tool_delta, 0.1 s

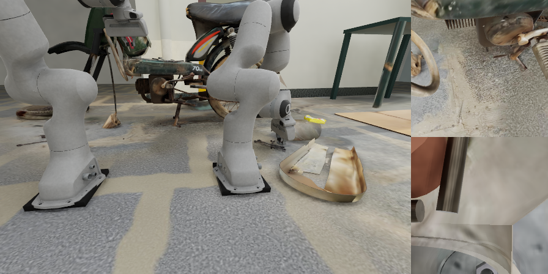R 434 385 984, 13 99 2, 12 0 -99, 42. L -388 -119 1061, 1 95 32, 100 0 -4, 16. Camera 403, 0 35 94, 100 0 0

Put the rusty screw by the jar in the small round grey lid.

R493499463500500500499 L500500500500500500502
